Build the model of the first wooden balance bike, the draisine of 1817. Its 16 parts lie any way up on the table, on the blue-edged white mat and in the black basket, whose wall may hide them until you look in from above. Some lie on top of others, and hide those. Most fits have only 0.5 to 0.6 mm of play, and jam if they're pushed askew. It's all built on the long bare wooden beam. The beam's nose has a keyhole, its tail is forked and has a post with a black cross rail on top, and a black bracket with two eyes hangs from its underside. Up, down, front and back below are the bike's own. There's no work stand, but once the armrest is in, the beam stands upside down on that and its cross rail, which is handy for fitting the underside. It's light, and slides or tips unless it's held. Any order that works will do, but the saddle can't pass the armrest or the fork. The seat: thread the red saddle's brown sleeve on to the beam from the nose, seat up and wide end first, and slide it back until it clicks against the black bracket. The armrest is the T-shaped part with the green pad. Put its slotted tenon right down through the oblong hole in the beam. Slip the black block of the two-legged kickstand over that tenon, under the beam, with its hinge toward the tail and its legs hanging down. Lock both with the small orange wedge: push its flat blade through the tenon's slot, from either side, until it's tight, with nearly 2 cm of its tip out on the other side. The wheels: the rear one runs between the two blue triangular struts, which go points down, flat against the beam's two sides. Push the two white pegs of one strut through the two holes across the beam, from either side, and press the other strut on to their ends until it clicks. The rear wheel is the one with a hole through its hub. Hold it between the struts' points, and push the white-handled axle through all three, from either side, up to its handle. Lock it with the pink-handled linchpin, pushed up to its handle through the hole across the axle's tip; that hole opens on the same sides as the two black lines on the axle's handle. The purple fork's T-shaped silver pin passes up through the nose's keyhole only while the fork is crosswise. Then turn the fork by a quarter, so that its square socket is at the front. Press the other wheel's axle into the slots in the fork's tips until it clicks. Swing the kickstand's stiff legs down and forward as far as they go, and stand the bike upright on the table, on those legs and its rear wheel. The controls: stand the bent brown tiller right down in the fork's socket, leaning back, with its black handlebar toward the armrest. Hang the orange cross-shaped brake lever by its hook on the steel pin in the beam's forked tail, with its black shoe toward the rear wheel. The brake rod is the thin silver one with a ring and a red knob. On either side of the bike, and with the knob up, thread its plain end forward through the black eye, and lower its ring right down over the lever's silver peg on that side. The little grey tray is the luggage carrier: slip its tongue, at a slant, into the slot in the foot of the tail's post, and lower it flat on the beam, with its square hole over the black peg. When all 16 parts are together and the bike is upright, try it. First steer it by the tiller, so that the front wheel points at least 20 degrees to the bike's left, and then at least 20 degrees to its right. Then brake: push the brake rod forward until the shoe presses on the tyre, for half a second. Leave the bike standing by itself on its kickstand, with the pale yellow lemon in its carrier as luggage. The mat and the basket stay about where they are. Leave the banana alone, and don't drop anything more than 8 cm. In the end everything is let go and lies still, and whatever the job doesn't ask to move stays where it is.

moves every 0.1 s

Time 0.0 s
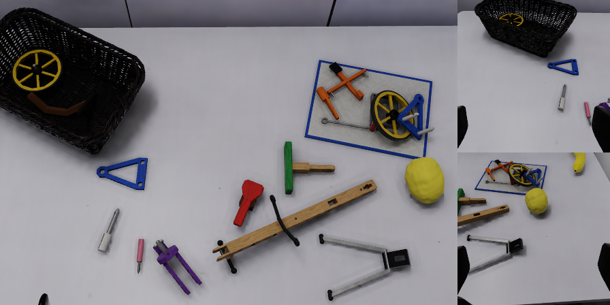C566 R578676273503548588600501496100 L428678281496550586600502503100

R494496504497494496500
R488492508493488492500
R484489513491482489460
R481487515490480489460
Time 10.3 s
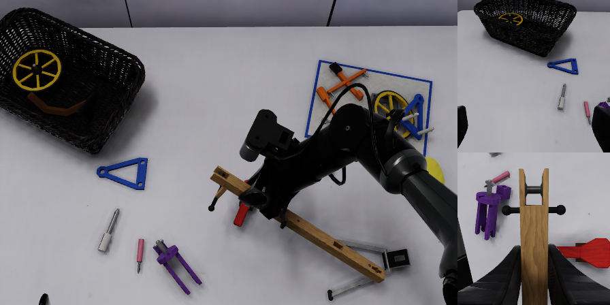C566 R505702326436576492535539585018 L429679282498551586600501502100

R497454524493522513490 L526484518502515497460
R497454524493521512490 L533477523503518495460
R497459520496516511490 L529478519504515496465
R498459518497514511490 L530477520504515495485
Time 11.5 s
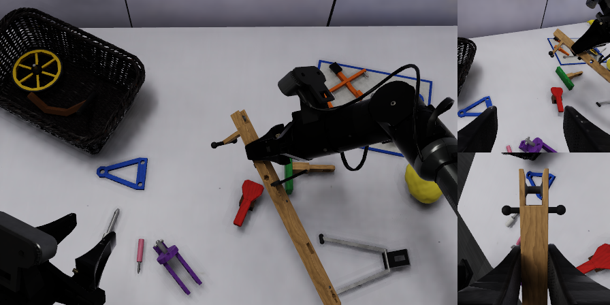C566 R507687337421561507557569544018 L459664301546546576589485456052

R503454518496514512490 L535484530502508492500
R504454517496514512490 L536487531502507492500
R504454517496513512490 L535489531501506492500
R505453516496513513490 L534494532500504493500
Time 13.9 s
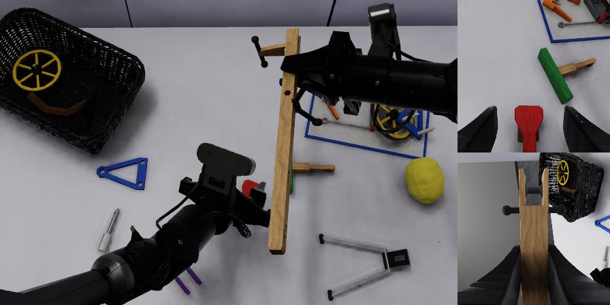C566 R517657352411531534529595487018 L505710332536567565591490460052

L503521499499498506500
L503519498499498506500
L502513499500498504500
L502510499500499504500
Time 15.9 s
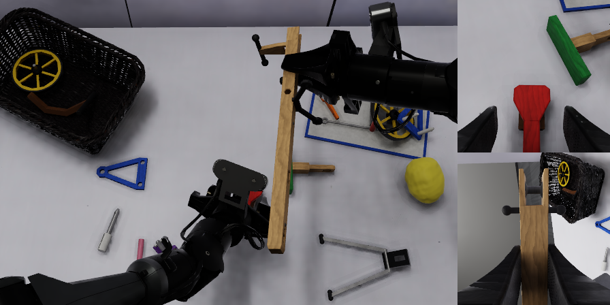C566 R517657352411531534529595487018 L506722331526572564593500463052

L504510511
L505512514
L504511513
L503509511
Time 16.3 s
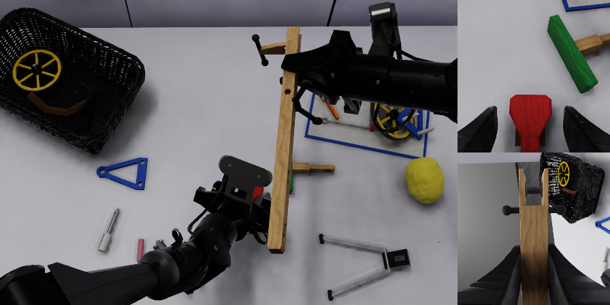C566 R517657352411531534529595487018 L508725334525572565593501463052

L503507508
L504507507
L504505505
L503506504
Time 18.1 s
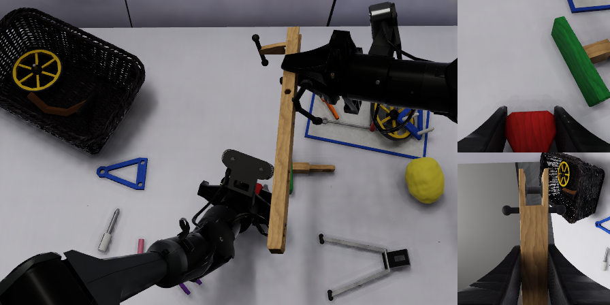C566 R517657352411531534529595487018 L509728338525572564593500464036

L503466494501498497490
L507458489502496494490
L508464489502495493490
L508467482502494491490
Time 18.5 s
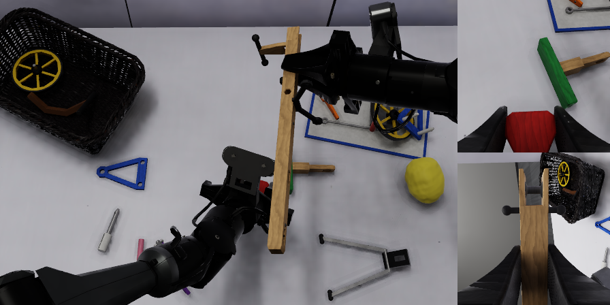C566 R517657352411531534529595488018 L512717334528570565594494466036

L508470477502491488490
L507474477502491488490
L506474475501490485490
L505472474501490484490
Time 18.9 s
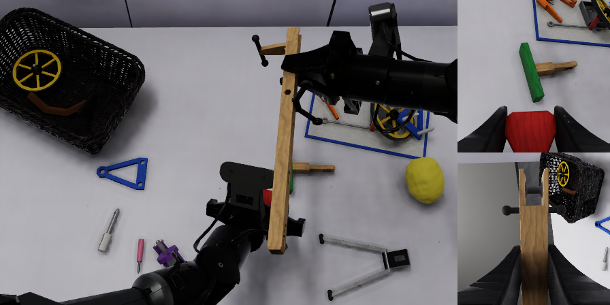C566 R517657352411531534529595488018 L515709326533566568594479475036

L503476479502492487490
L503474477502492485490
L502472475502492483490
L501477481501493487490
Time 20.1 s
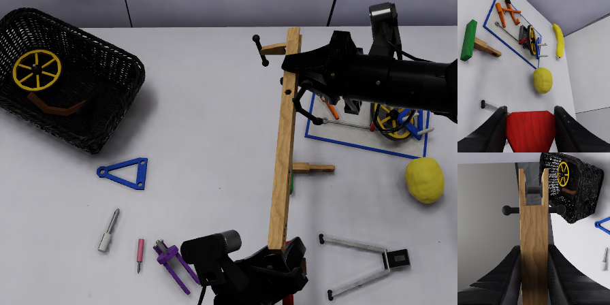C566 R517657352411531534529595487018 L518683298556543571562421499036

L492471477496496476490
L492471477496497476490
L491473478496497477490
L490474479495498477490
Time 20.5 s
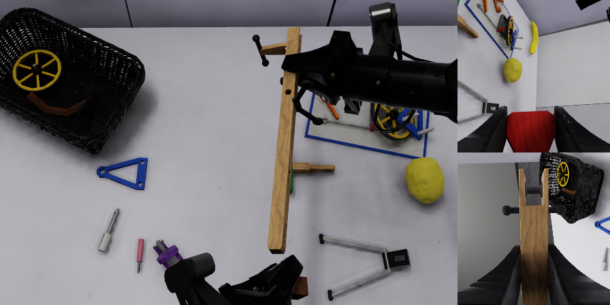C566 R517657352411531534529595487018 L516676291564534569542409506036

L489475480494499477490
L488475481494499477490
L488475481493500477490
L488476482493500477490
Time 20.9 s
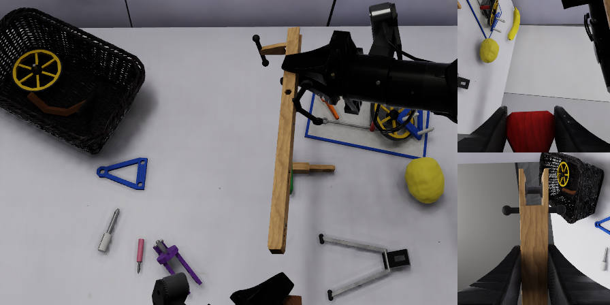C566 R517657352411531534529595487018 L514669283572524565518403517036

L487474487495500477490
L487471491497499476490
L487465499503498476490
L489462503507497477490
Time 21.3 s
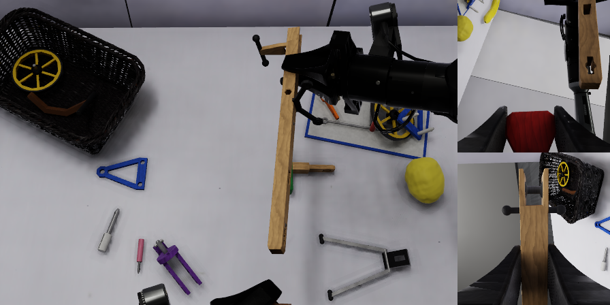C566 R517657352411531534529595487018 L511661281576509564493403522036

L491470504508497483490
L493474508508499486490
L495479510507500488490
L496480512507500489490
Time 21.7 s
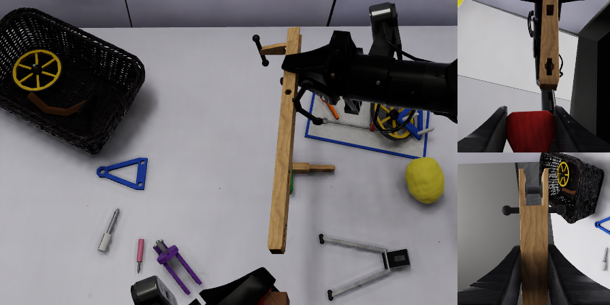C566 R517657352411531534529595487018 L509653283576494564477404518036

L496485508505499492490
L497491508504499496490
L498496509504498499490
L499499510503499500490
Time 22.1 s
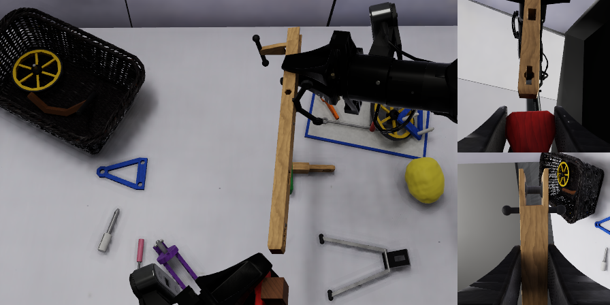C566 R517657352411531534529595487018 L509650286575488564471406516036

L500501509
L501502509
L501502508
L501502506
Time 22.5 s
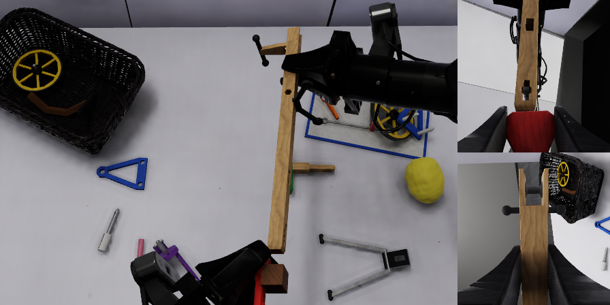C566 R517657352411531534529595487018 L509650289575488564471406516036

L501502503
L501502501
L501502500
hold
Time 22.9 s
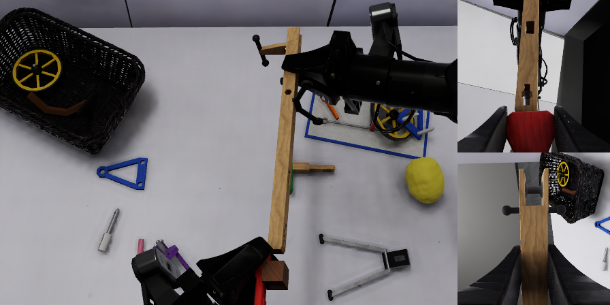C566 R517657352411531534529595487018 L509650290576488564471406516036

hold
hold
hold
L499498501
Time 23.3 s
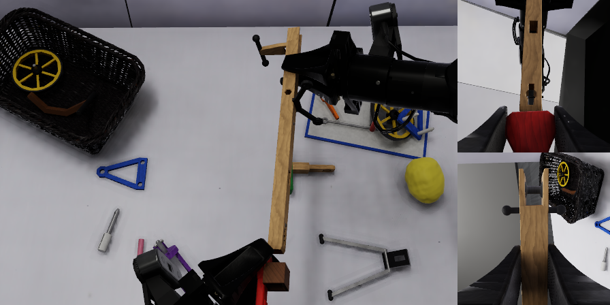C566 R517657352411531534529595487018 L509651289576488564472405516036

L499498501
L499498501
hold
hold
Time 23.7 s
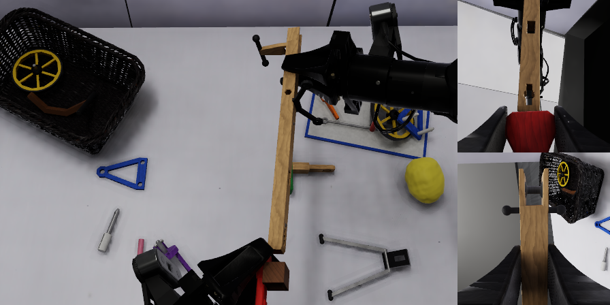C566 R517657352411531534529595487018 L509650290576488564472405515036

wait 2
L498501502504500502490
L497503504508500503490
L497503503507500503490
L499502501503500501490
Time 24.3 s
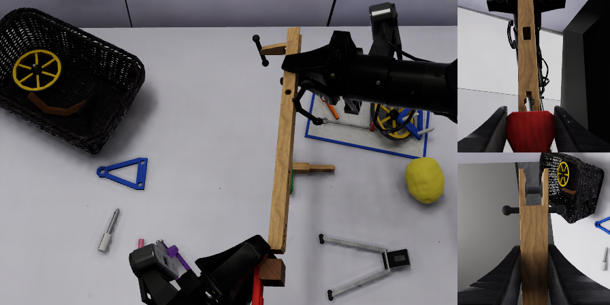C566 R517657352411531534529595487018 L508651291576485564475404508035

hold
hold
hold
hold
L501500500
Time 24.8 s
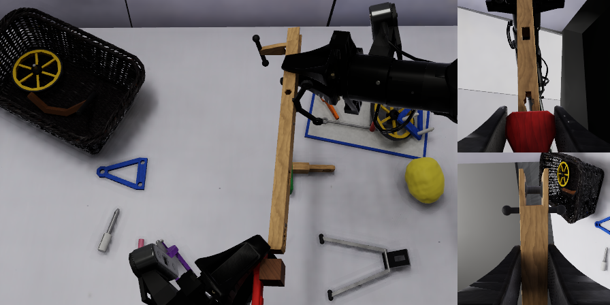C566 R517657352411531534529595487018 L508651291576485564475404508035

L502501501
L502501503
L501500506
L501498507
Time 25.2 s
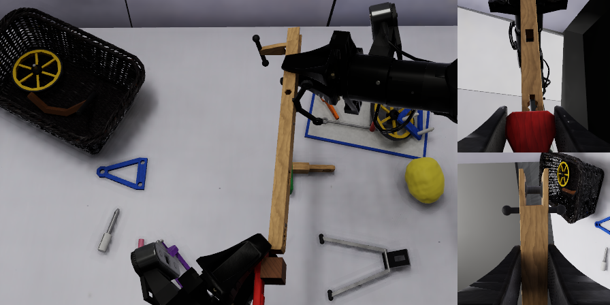C566 R517657352411531534529595487018 L508652292575485564474404508035

L502499508
L503500505
L504500505500502501490
L504500506
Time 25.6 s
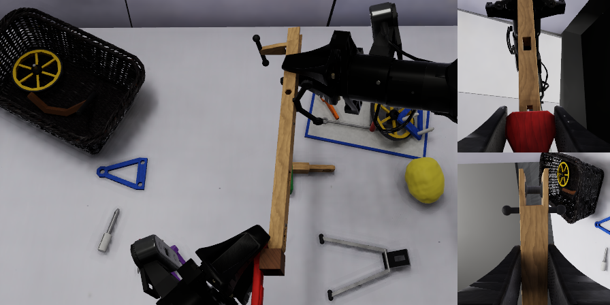C566 R518657352412531534529595487018 L509652294576485564474404507035

L504500505
L503500504
R497500499 L502500503
R498499499 L502500503
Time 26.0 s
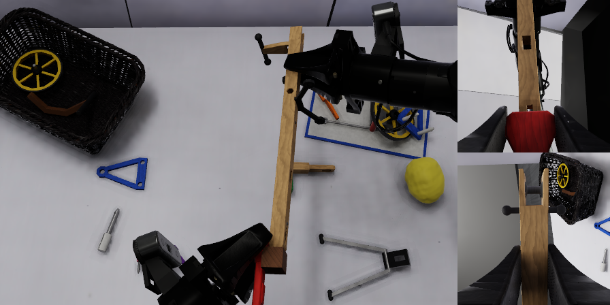C566 R518657353412531535529595487018 L509652294576485563475404507035

L502500503
L502500503
L501500502
hold
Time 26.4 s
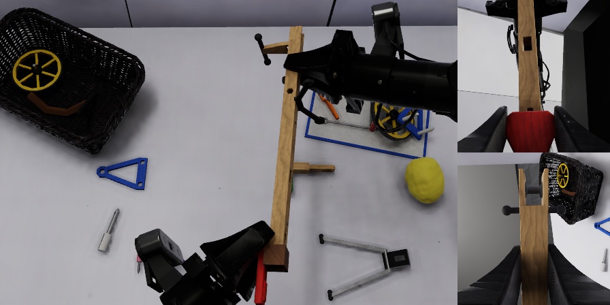C566 R518657353412531535529595487018 L510652295576485563475403508035

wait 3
L500501503
L500501506
L500501509
L500502510
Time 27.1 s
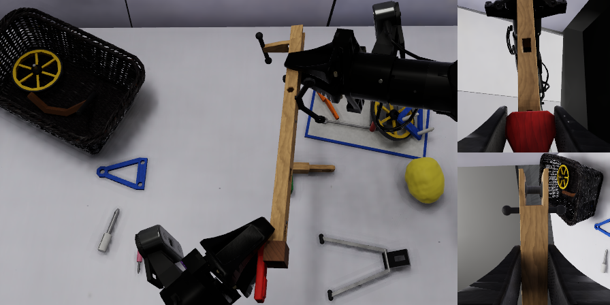C566 R519657353412531536529595487018 L510651296577485562475404508035

R498500499 L501502512
R497501497 L501503512
R496501496 L501503511
R495501494499497501490 L500504512
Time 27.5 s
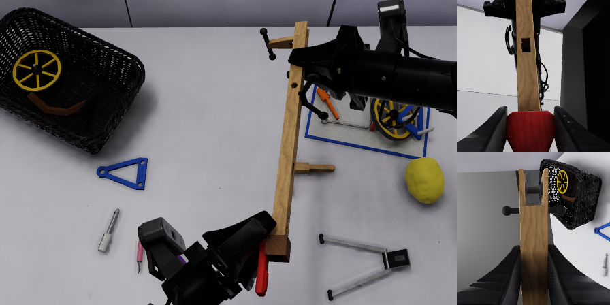C566 R520657355413531538528595487018 L510651298578484561475404507035

R494501493499497501490 L500504514
R493501493499496500490 L499504513
R492500491500496500490 L498504512499497501490
R492500490500495500490 L498505510499497501490
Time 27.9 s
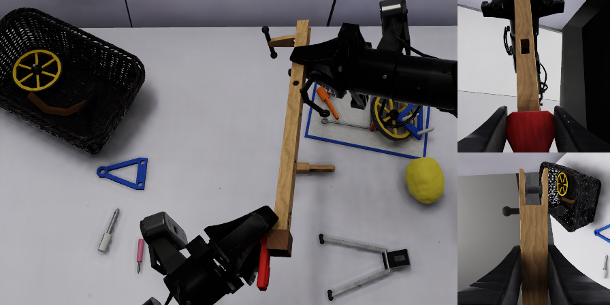C566 R520657355413531538528595486018 L511651299578484561474404507035

R492500490500495500490 L498505509499497501490
R492500491500495500490 L498505508499497501490
R493500491499496500490 L497504508499497501490
R493500491499496500490 L497504508499497501490
R493500491499496500490 L497504508499497501490
R493500491499496500490 L497504508499497501490
R493500492499496500490 L497504508499497501490
R493500491499496500490 L497504508499497501490
R493500491499496500490 L497504508499497501490
R493500491499496500490 L497504508499497501490
R493500492499496500490 L497504508499497501490
R493500491499496500490 L497504508499497501490
R493500491499496500490 L497503508499497501490
R493500492499496500490 L497501508499497501490
R493500491499496500490 L497500508499497501490
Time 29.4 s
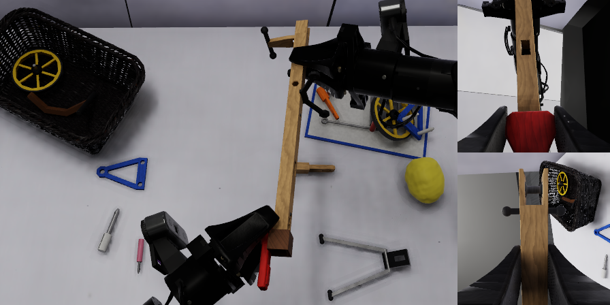C566 R520657355413531538528595486018 L511651299578484561474404507035

R493500491499496500490 L497500508499497501490
R493500491500496500490 L499502508499497501490
R493500491500496500490 L500505508499497501490
R493500491500496500490 L499507507499497501490
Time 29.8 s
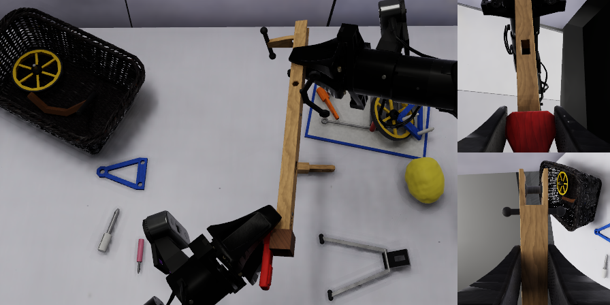C566 R520657355413531538528595486018 L512651299578484560474404508035

R494500492500496500490 L497510507499497501490
R494500492500496500490 L495510508499497501490
R494500492499496500490 L492510508499497501490
R494500492499496500490 L491507509499497501490
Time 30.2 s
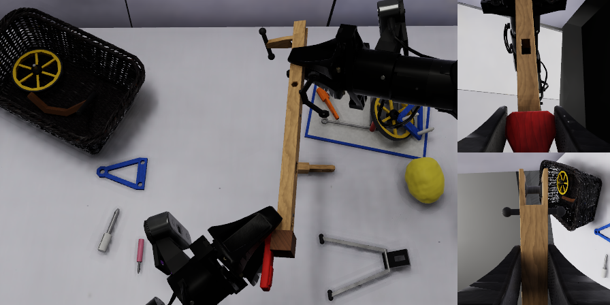C566 R519657355413531538528595487018 L512651299578483560474404507035

R495500492499496500490 L490505509499497501490
R496500493499497500490 L492503510498496502490
R496500493499497500490 L494501510498496502490
R497500494 L495505510498496502490
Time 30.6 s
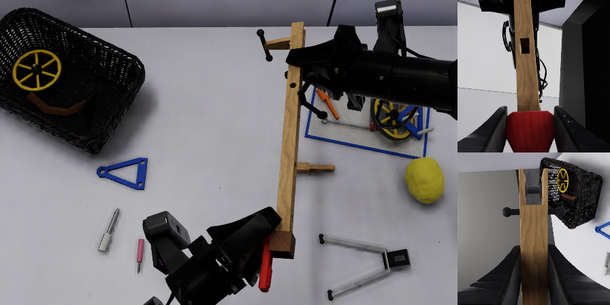C566 R519657354412531537528595485018 L512650298579483559474404507035

R498500495 L495508510498495502490
R498500495 L495509510498495502490
R498500495 L494508511498495501490
R498500496 L494508511499496501490
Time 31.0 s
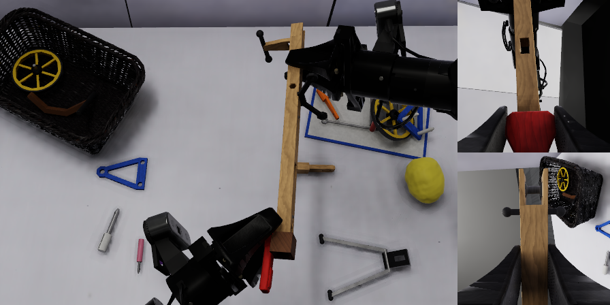C566 R519657354412531536528595485018 L512650298579483559474404507035

R498500496 L494508511499496501490
R498500496 L494508511498495501490
R498500496 L494509512498495502490
R498500497 L494509512498495502490
R498500497 L493509512498495502490
R498500497 L493509512498495502490
R498500497 L494509512498495502490
R498500497 L494509512498495502490
R498500497 L494509512498495502490
R498500497 L494509512498495502490
R498500497 L495507506499496501490
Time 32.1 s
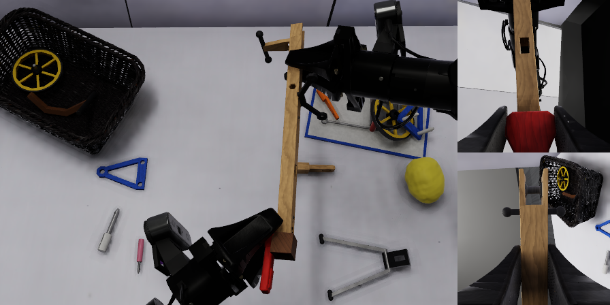C566 R519657354412531536528595485018 L512650298579483559474404507035

R498500497 L496505502499497501490
R499500497 L496504499499498501490
L496503499
L496504501
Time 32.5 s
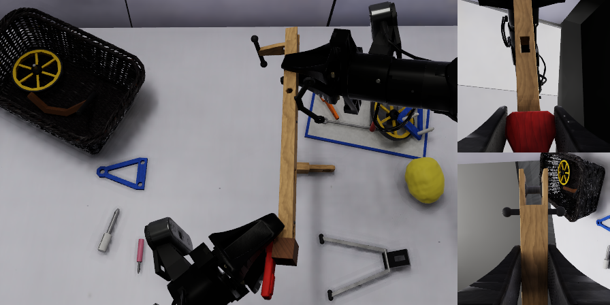C566 R517657352411531533528595486018 L512649296579483559473404508035

R503500503 L494506500499497502490
R504500503 L493507499499497502490
R504500504 L492508497499496502490
R505500504 L491508496499496502490
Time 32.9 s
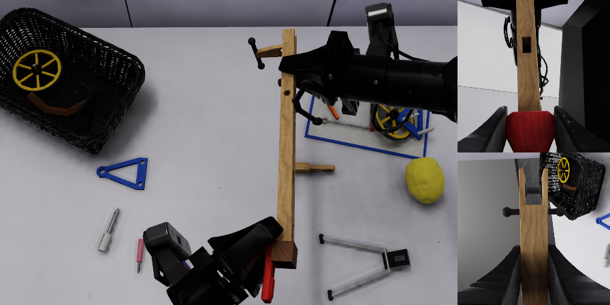C566 R516657351411531532529595487018 L512650295578484561473404509035

R506500505 L491507498500496502490
R506500506 L492505500501497502490
R505501505 L493503501502498502490
R504501505 L494503500
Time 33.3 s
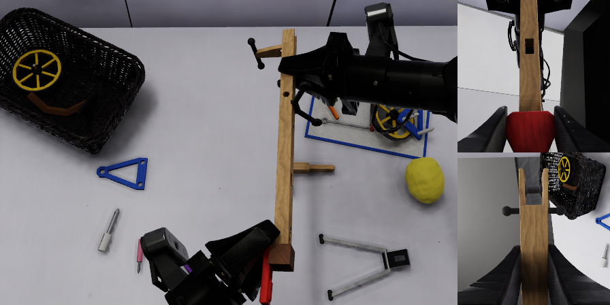C566 R516657351411531532529595488018 L511651295577485562474404510035

R504501505 L494503500
R504501505 L494503500
R504501505 L495502500
R503501504 L497502500
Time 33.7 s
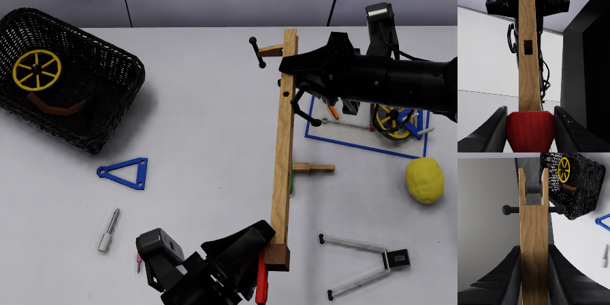C566 R517657351411532532529595488018 L510651295576485563474404508035

R503500504
R502500504
R502500503
R502500503
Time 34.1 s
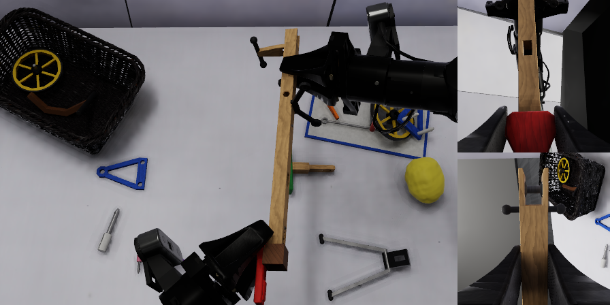C566 R517657352411532533529595488018 L509652295576485563474404508035

R502500503
R501500503
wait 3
L500501500500502500490
L499501501500504500490
L500501501501504500490
L502502500503502500490
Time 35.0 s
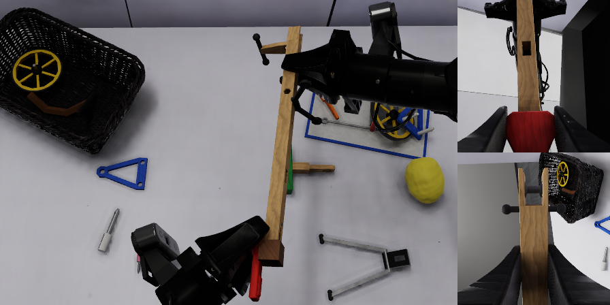C566 R517657353412532534529595487018 L508652296577484562474404507035

L502501500503499501490
L502500500502496501490
L502501500500496501490
L502501501497496501490
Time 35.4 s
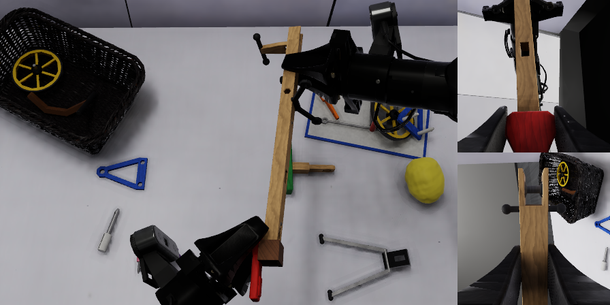C566 R517657353412532534529595487018 L508652296575483564474404506035

L503501503496499501490
L503502504495501501490
R499500498 L504502504497503501490
R498500498 L505503503498505501490
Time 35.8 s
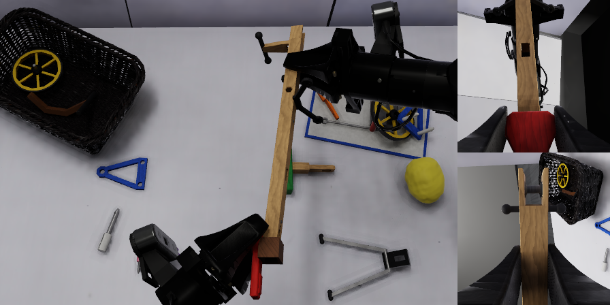C566 R518657353412532535528595486018 L508651297576485564474404507035

R498500497 L505503503500505500490
R496500496 L504504502501504500490
R496500496 L504504502502501500490
R497500497 L504503502502498500490
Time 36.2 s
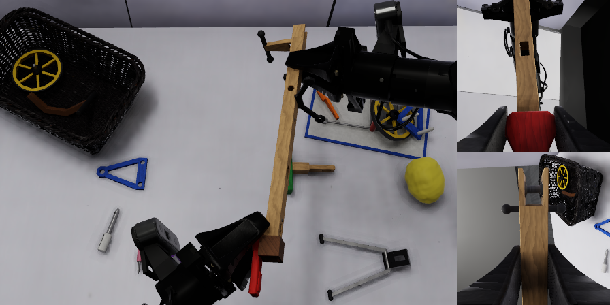C566 R519657353412531536528595486018 L509651297577483561474404506035

R497500497 L503503503500496501490
R497501497 L502502504498495501490
R498501497 L502502506497497501490
R498501499 L502502507497500501490
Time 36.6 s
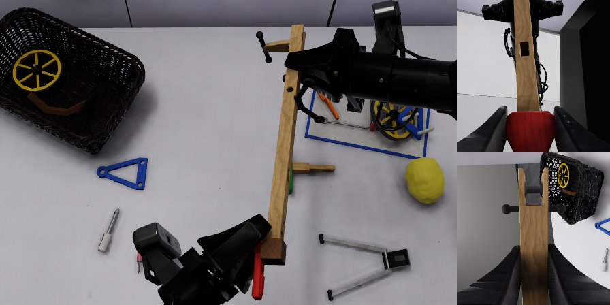C566 R518657353412531535529595487018 L509651297576483562474403505035

L502503508
R498501498 L502503507
R498500497 L502503505
R497500497 L502503505
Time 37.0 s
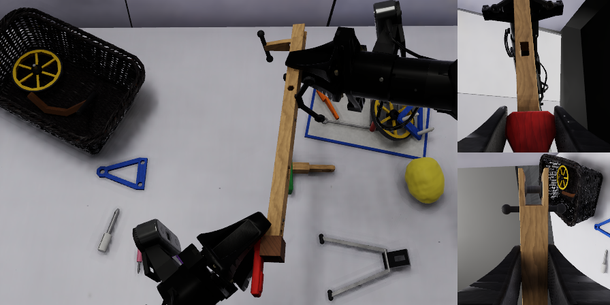C566 R519657354412531535529595487018 L509652297577483562475403506035

R498500497 L502503505
R498500497 L502502505
R498500497 L502502504
R497500496 L502502504
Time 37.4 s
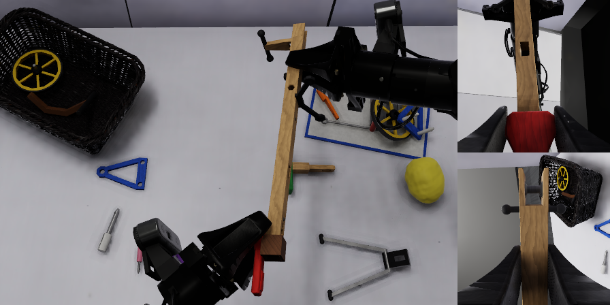C566 R519657354412531536529595487018 L509651298577484562475403506035

R497499496 L501502504
R497500496 L501503504
R498500496 L501503504
R498499496 L501502503
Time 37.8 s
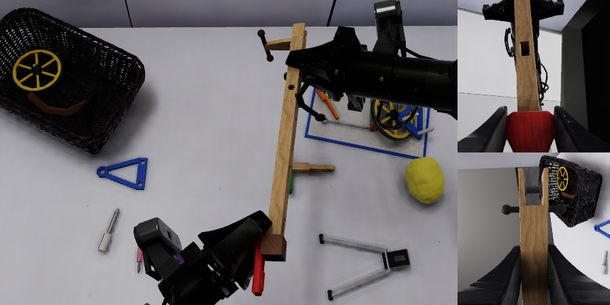C566 R519657354412532536529595487018 L509651298577484562475403506035

R497500496 L501502503
R497500496 L501502503
R497500496 L501502503
R497499496 L501502503
R498499496 L501502503
R497500496 L501501503
R497500496 L501499503
R498500496 L500498503
R498500496 L500498503
